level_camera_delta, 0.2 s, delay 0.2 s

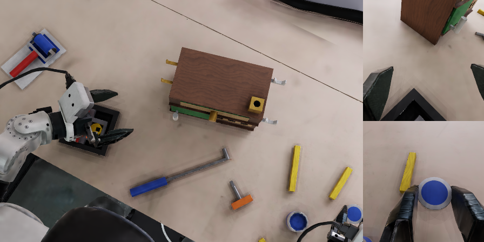R 316 792 -23, 39 51 76, 89 -1 -45, 35. L -118 779 169, 88 39 28, 40 -27 -87, 82. Camera 832, 0 98 19, 100 0 0

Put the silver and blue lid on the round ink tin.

R441477477501479500465
